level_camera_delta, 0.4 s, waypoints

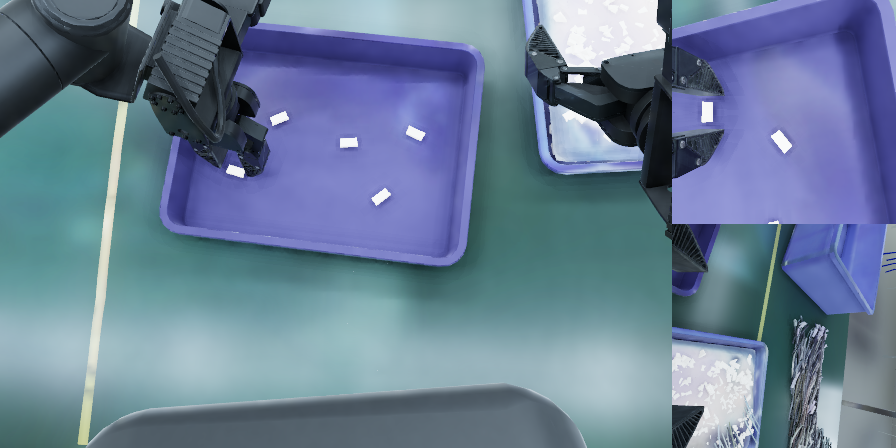R 203 638 338, -12 58 81, 99 -1 16, 108. L -158 828 274, -1 100 -5, 95 -1 -30, 33. Camera 853, -5 97 23, 100 5 0

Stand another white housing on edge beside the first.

L501508500500500500501
